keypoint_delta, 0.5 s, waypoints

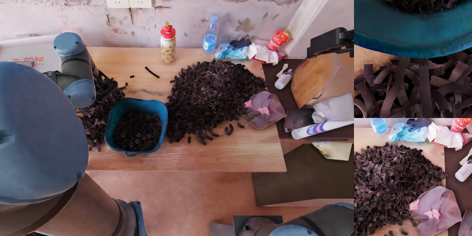R 323 317 308, -2 88 48, 100 0 3, 87. L -285 702 412, -1 100 0, -57 0 -82, 26. Camera 750, 1 90 44, 100 -1 0

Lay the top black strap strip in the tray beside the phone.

R500500500496500500505500500 L500507499503500504497500497
